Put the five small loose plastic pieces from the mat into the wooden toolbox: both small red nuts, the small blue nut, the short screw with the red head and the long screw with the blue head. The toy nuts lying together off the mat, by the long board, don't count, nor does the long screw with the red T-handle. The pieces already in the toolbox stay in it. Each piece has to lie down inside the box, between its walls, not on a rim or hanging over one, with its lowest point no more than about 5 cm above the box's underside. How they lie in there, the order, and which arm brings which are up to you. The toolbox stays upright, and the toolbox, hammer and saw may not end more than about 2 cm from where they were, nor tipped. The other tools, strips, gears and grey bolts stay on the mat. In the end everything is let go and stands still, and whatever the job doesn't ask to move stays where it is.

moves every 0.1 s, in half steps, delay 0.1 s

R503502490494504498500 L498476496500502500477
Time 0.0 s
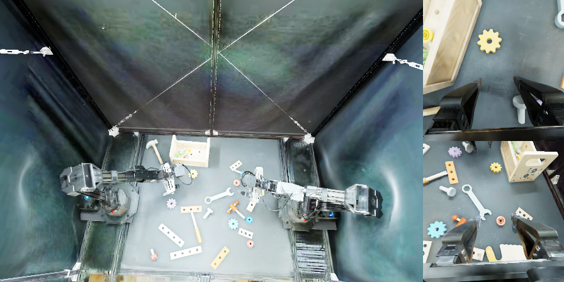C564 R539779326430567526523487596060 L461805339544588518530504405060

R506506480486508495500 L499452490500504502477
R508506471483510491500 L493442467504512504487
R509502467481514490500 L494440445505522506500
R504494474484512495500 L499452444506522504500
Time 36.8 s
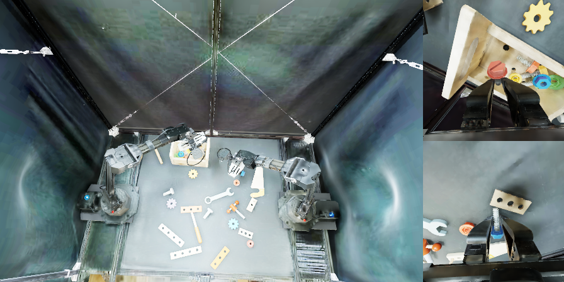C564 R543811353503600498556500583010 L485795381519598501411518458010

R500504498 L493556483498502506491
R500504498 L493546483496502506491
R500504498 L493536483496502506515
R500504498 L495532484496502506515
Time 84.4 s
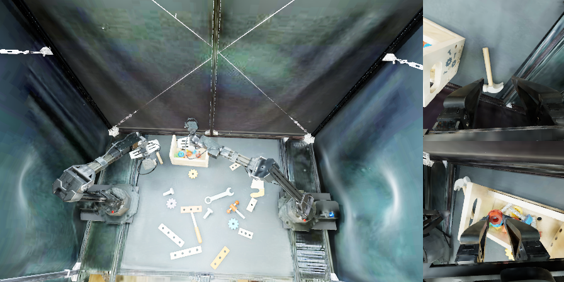C564 R465788382450582529587545523024 L423790370505600508409508460053

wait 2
R496514496
R493526493498500500490
R489542489
R487548483496500498490
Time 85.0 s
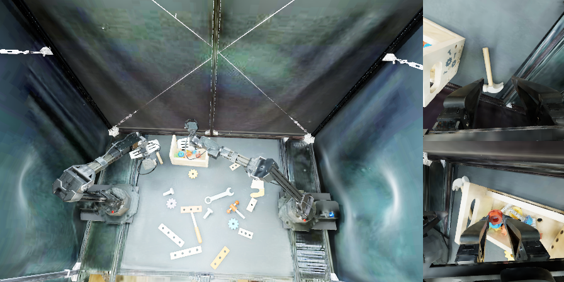C564 R465791382451582529587544523024 L423790370505600508409508460053

R487544483
R489536485
R489518487
R491514487498500500490
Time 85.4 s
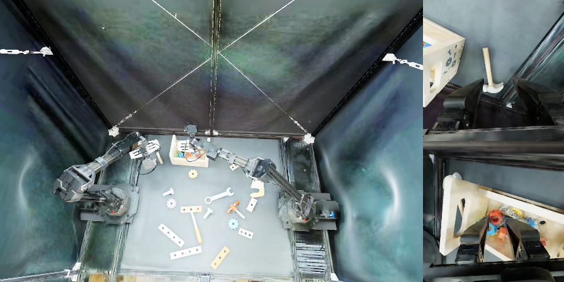C564 R464798382452583528587543522024 L423790370505600508409508460053

R495510490498500500518
R495508488498500500518
R493506489498500500515
R493502489
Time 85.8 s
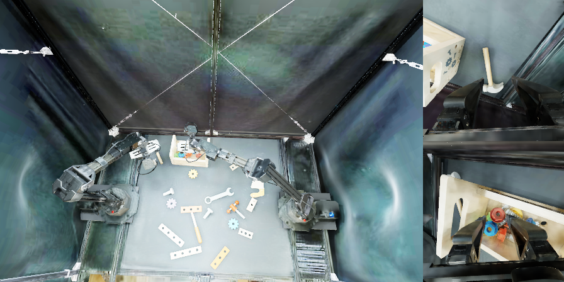C564 R464799382452583528588543522039 L423790370505600508409508460053

R493500489
R491492489
R491490489
R491466493502498504500
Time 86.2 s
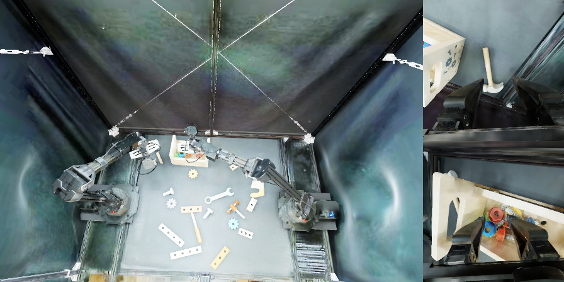C564 R465800381453584528588542521041 L423790370505600508409508460053

R492444495504498506500
R492406495505500510500
R494372496507500515500
R494358498511500517500
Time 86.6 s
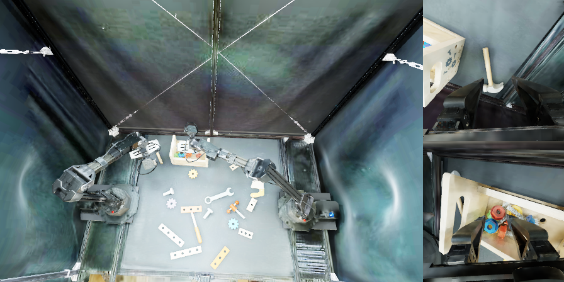C564 R465795381452583528588543521041 L423790370505600508409508460053

R496364498511500517500
R496390498509500515512
R496414498507500513512
R496438498505500510507
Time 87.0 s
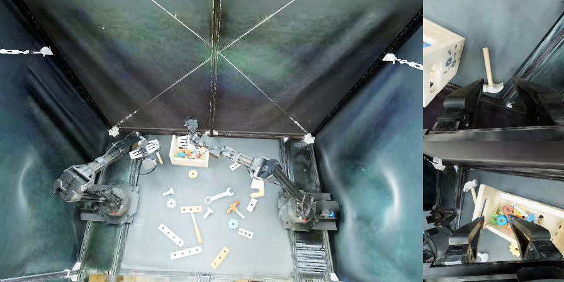C564 R465779381447579531585548523048 L423790370505600508409508460053

R494454496503500508500
R496462496504500506500
R496470496
R496470496
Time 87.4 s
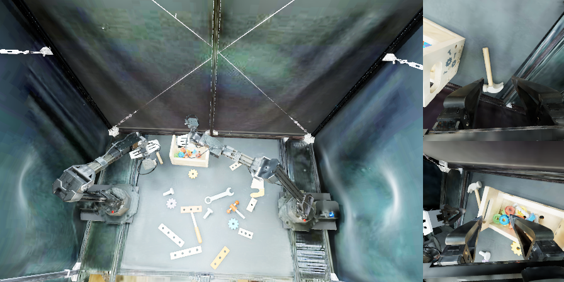C564 R464776381446577532584549524052 L423790370505600508409508460053

R495470494
R495470494
R496470496
R496470496
R496470496
R496470496
R496470496
R496476496
R496488496
R496490496
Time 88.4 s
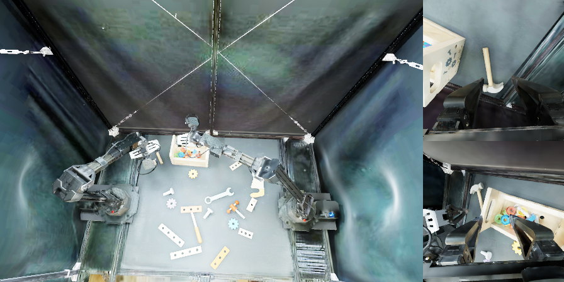C564 R464773382445576533583550524052 L423790370505600508409508460053

R496490496
R496490496
R496490496
R496490496
R496490496
R496490496
R496490496
R496490496
R498490498
R500494498
R500494500
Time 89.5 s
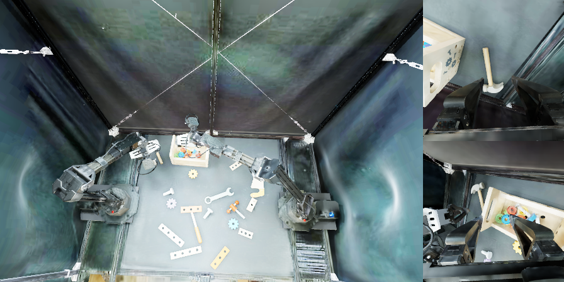C564 R464773381444576533583550524052 L423790370505600508409508460053

hold
hold
hold
hold
